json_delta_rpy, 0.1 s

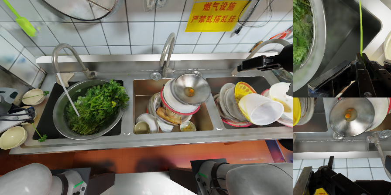R 353 -404 634, 51 2 -86, -1 100 1, 88. L 308 581 319, 2 8 -100, -59 81 5, 5. Camera 74 -3 937, 50 -6 -87, -6 -100 3

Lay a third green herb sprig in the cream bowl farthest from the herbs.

{"left": {"position": {"x": -1.6, "y": 3.1, "z": 0.0}}}
